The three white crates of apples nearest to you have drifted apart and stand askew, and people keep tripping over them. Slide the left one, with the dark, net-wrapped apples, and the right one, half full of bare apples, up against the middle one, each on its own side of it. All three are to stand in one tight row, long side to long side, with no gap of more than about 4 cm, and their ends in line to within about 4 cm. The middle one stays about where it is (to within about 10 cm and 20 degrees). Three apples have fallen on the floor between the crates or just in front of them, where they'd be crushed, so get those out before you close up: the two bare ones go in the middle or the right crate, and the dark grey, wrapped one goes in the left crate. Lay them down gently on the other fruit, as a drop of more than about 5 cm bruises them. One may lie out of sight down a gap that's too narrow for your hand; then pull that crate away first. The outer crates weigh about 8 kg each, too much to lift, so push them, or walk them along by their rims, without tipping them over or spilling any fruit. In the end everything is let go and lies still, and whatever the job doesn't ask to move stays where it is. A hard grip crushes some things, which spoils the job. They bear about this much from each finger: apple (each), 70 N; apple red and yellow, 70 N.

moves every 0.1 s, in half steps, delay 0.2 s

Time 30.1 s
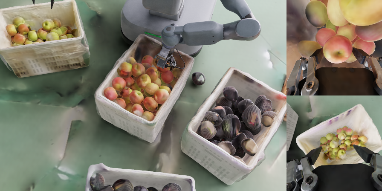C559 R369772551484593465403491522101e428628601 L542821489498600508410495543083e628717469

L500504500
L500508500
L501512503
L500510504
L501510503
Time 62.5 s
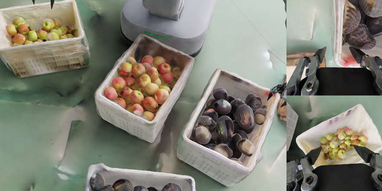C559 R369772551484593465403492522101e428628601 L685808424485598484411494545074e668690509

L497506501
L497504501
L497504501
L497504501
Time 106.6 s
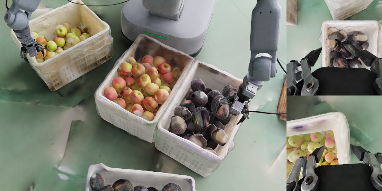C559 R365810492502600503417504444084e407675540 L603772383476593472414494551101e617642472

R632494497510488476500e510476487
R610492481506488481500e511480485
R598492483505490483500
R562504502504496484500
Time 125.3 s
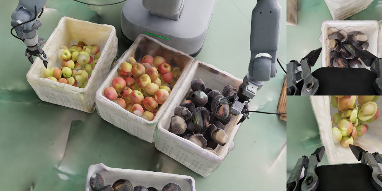C559 R370804474500598481595494470078e419663523 L603772383476593472414494551101e617642472

R519498475493498495500
R515500480495498496500
R509500484
R507500490496498498500
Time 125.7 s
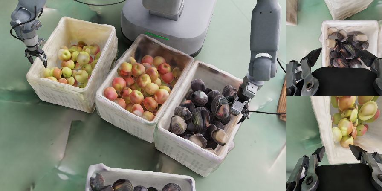C559 R370804474501598481595494470076e419663523 L603772383476593472414494551101e617642472

R501500492
R498502495498500499500
R494502498499500502500
R494502500
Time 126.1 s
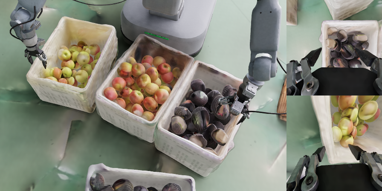C559 R369804473501598480595493471074e419664523 L603772383476593472414494551101e617642472

hold
R497500497
R496500494
R497500492
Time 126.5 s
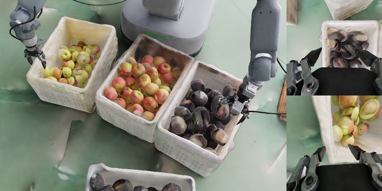C559 R369805473500598479595494471073e419664523 L603772383476593472414494551101e617642472

R500500500
R500500500
hold
hold
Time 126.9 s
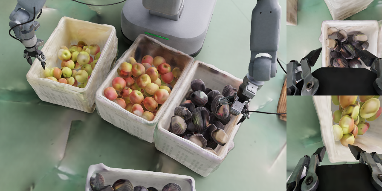C559 R369804472500598479596494471073e419665523 L603772383476593472414494551101e617642472

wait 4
R505506504499502497500
R507512503499506497500
R518510493500504496500
R527502481498500495500
R531496474496498494500
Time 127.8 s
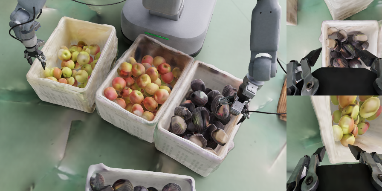C559 R369806472501598479595493469074e418665523 L603772383476593472414494551101e617642472

R539496469495498491500
R544494467495498491500
R548494459493498491500
R552492455494496489500
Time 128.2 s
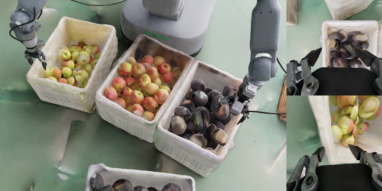C559 R369806472501598480595493468075e419666523 L603772383476593472414494551101e617642472

R558492451492496488500
R560490445492494488500
R565488443490492487500
R569488440490492487500
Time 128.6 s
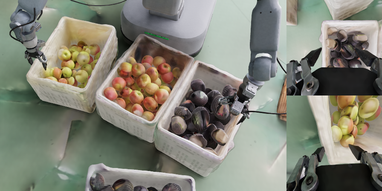C559 R370806472501598481595493468077e419666522 L603772383476593472414494551101e617642472

R570486436490492487500
R572486437490492487500
R568486442490494487500
R541490454490496492500
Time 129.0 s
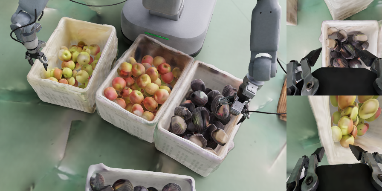C559 R372806470502598481596493471078e420666521 L603772383476593472414494551101e617642472

R523492466493498495500
R512494472495498496500e509504489
R513494475495498496500
R506496481
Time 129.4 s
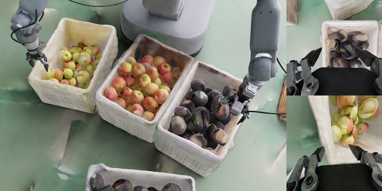C559 R372805469502598481596492472076e420666520 L603772383476593472414494551101e617642472

R502496486496500500500
R498496490
R494498498
R489498500499500502500
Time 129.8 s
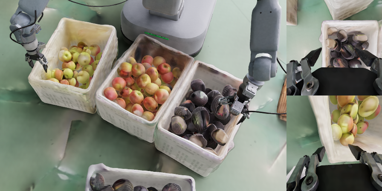C559 R372805468502598479596492472074e421667520 L603772383476593472414494551101e617642472

R485500500
R483502499501500503500
R486502498
R492500499
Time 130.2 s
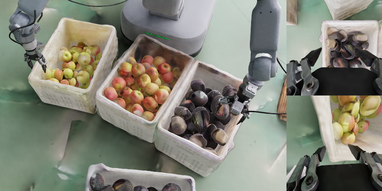C559 R370805467502598479596492472073e420667520 L603772383476593472414494551101e617642472

R497498497
R498500495
R497500492
R500500500
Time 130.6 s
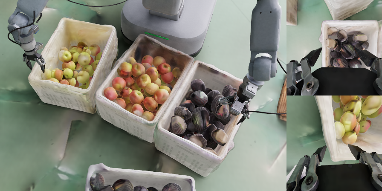C559 R368805467501598479596493472073e420669520 L603772383476593472414494551101e617642472

R500500500
hold
hold
hold
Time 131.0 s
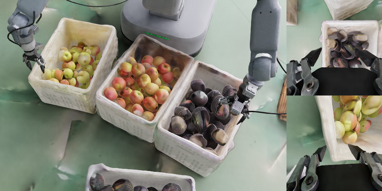C559 R368805467501598479596493472073e420667520 L603772383476593472414494551101e617642472

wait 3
R485458509
R471416516
R482406538
R509426562501500498500
R524466582504500495500
R524488577
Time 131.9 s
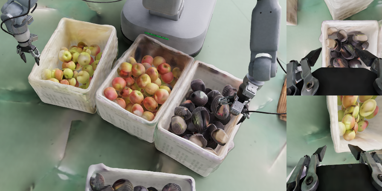C559 R365790474501598480596493473073e420657525 L603772383476593472414494551101e617642472

R524500577503502497500
R517500548
R516502546
R517502557503498499500
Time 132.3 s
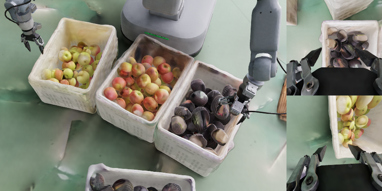C559 R369788488503598482596492472073e420648532 L603772383476593472414494551101e617642472

R519504578
R515502547
R515502547503502497500
R515504556
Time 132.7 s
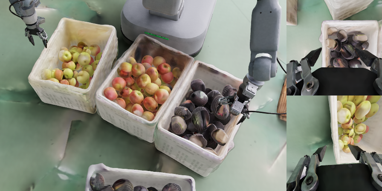C559 R371789499503598483596492472073e420644537 L603772383476593472414494551101e617642472

R518506575503500497500
R516504550
R516502546503502499500
R515502556504502500500
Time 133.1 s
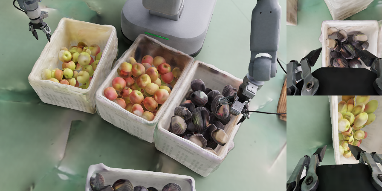C559 R374790510505599485596491472073e419641541 L603772383476593472414494551101e617642472

R520506576507502499500
R515504547
R516504546505502498500
R516504559507502499500
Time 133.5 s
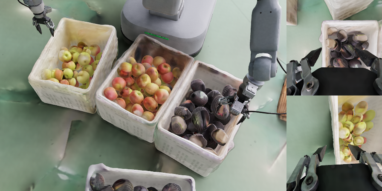C559 R377791521505599488595492471073e420639543 L603772383476593472414494551101e617642472

R518506575511502500500
R515502547506502500500
R516502544506502500500
R515502556506502500500
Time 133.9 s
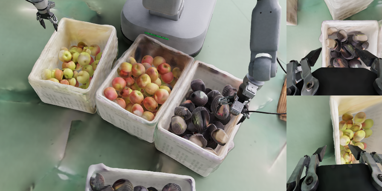C559 R380792532505600493595493470073e420638545 L603772383476593472414494551101e617642472

R521506574509502499500
R515504547506502500500
R515522537
R515538541
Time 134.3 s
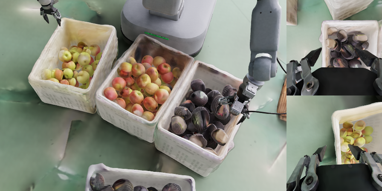C559 R383792543504600498595495468073e420637546 L603772383476593472414494551101e617642472

R519542552
R513542531
R506542511
R504538502
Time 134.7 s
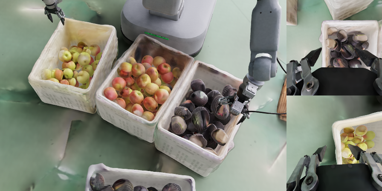C559 R385800551504600498595495468073e417641547 L603772383476593472414494551101e617642472

R501524498
R499520497
R499520497
R499518497
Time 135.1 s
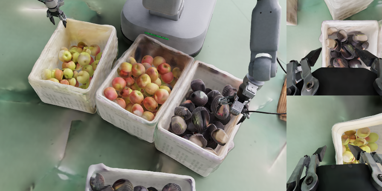C559 R385806551504600498595495468073e414646547 L603772383476593472414494551101e617642472

R499516497
R499514497
R501514498
R499514497
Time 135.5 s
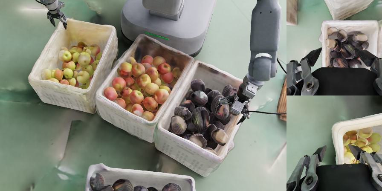C559 R385809551504600498595495468073e412649547 L603772383476593472414494551101e617642472

R499510497
R499504497
hold
hold
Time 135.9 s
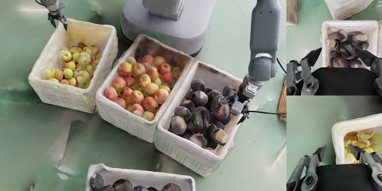C559 R386811551504600498595495468073e412650547 L603772383476593472414494551101e617642472

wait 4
R519500495
R540500493
R552500496500500496500
R545498502500500494500
R539498501501500492500
